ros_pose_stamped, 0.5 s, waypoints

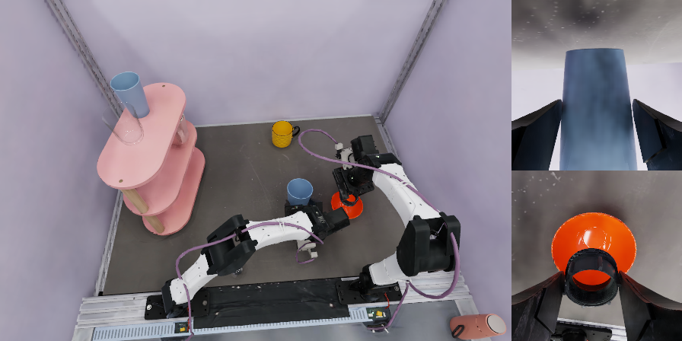R 293 -290 119, 30 6 -95, 24 -97 1, 56. L 285 -116 91, 66 8 -75, -6 100 5, 73. Camera -138 42 972, 55 -2 -84, -7 -100 -2
right_pose: {position: {x: 0.2931, y: -0.2898, z: 0.1191}, orientation: {x: -0.981, y: -0.119, z: -0.153, w: 0.013}}
right_gripper: {position: 0.0561}
left_pose: {position: {x: 0.2846, y: -0.1159, z: 0.0912}, orientation: {x: -0.021, y: 0.934, z: 0.032, w: 0.356}}
left_gripper: {position: 0.0733}

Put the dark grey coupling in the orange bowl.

right_pose: {position: {x: 0.2893, y: -0.2899, z: 0.1142}, orientation: {x: -0.982, y: -0.113, z: -0.148, w: 0.018}}
right_gripper: {position: 0.0147}
left_pose: {position: {x: 0.2778, y: -0.1282, z: 0.0561}, orientation: {x: 0.003, y: 0.939, z: 0.025, w: 0.344}}
left_gripper: {position: 0.0321}
